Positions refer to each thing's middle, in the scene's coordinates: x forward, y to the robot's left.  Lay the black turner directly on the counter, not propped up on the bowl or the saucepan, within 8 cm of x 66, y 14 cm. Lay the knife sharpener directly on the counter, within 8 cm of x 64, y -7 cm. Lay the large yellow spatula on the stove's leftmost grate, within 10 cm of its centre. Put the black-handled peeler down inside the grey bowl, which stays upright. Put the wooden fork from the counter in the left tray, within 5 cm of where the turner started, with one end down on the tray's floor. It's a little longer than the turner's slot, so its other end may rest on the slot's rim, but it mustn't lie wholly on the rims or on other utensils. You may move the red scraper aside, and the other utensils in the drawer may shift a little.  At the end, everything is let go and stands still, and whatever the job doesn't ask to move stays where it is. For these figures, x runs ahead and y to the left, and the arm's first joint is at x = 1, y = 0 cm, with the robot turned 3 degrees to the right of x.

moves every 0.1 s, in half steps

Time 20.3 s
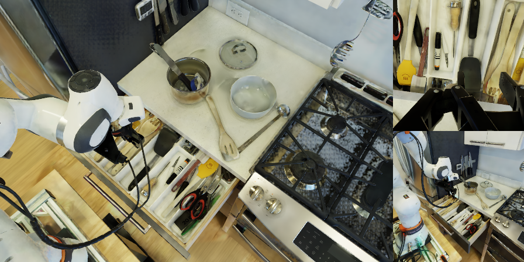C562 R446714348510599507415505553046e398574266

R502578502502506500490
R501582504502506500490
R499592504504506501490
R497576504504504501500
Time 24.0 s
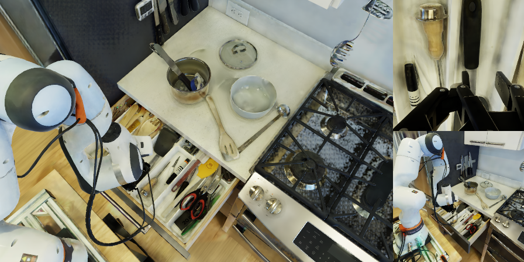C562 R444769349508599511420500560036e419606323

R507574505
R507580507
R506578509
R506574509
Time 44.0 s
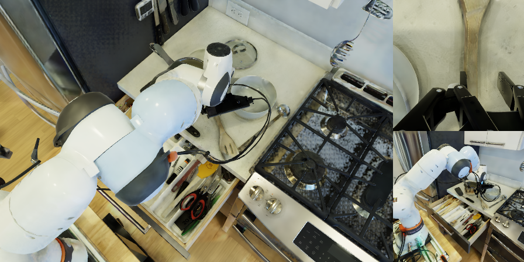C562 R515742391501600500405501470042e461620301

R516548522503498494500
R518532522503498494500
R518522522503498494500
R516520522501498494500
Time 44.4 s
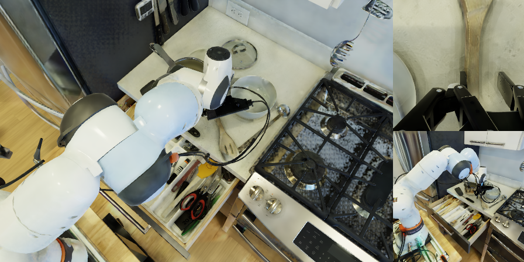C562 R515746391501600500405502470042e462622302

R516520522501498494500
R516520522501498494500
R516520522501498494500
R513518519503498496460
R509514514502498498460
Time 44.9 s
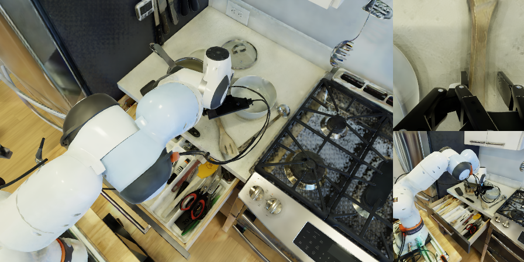C562 R516747393503600501405504469034e462624303

R507508507500500498461
R500500500
R500500500500500500507
R498500498500500500508
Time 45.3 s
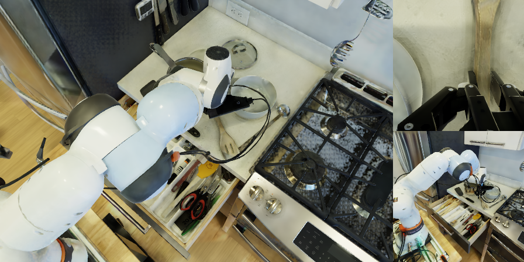C562 R517748394504600501405504469024e462625303

R498500498500500500508
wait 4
R498496498
R498496498
R498496498
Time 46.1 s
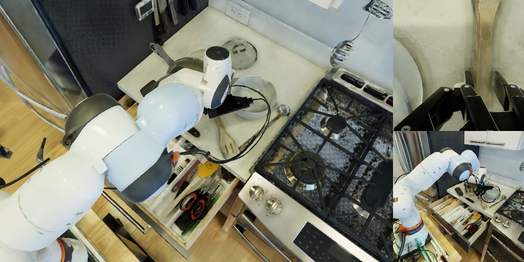C562 R517748394504600501405504469029e462625303

R498496498500500500471
R498496498500500500471
R498498498500500500473
R499498496500500502478
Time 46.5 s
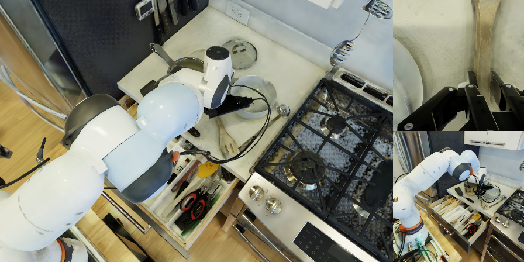C562 R517748394504600502405505469022e462625303

R499498496500500502479
R499498496500500502479
R499498496
R499498496
R499498496
R499498496
R498482487
R500466480
R489436461
R478406445
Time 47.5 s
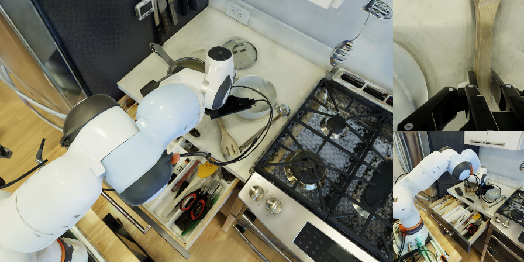C562 R519745392504600502404505471022e462622301

R465384432
R456372422
R460402435
R467438453498494500490
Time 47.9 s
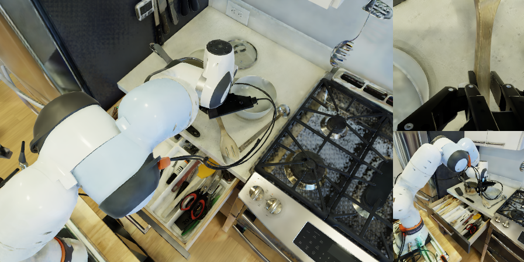C562 R517729384505600502404505472022e458609294

R471472472498494502490
R476492489498494502490
R482496498
R489494504
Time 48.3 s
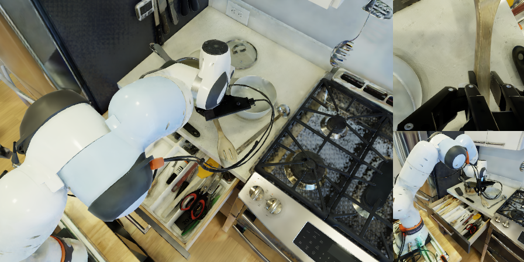C562 R514728381504600500405504471022e456605292

R493490505
R497490504
R500492502
R500496498
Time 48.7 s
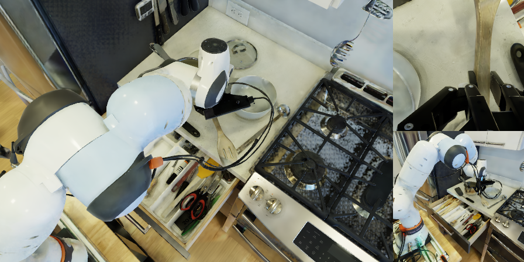C562 R513727381504600501405504469022e456605292

hold
hold
hold
hold
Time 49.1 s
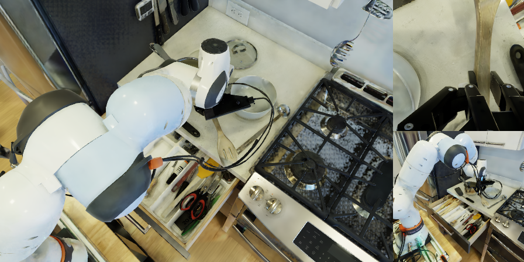C562 R513727381504600501405504469022e455604292

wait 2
R473504493500514502490
R444506485497526504490
R432506481495532503490
R419506476494536501490
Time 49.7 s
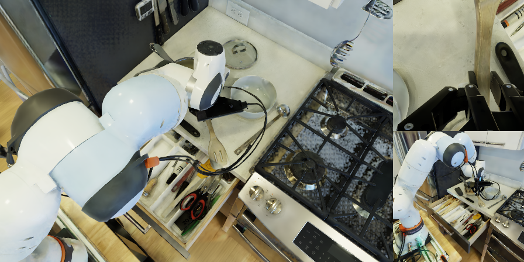C562 R506729379501600499403501478022e454603291

R414504473494540499490
R414502473494540499490
R410502468494546499490
R411502466492550498490
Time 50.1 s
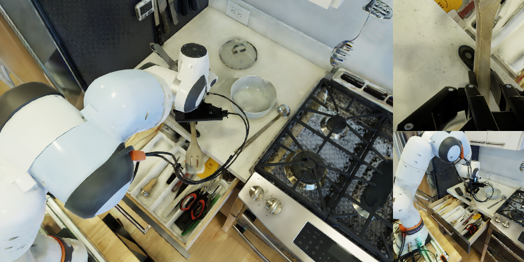C562 R493730376498600496400497496022e449598291

R434500473493542496490
R434500473493540496490
R432502474494544497490
R440502476494540497490
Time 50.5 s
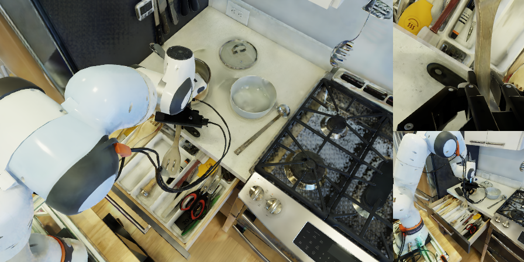C562 R481731372495600493401496516022e444594291

R432504474493544496490
R428502474493548496490
R445500481495540495490
R439500478495538495490
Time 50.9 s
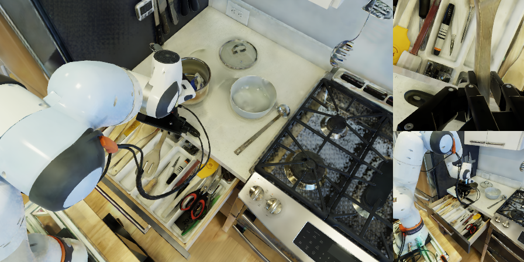C562 R470732368492599491406495534022e439591291

R433500477495538495490
R425502475494538497490
R423518475493542496490
R425532477492544498490
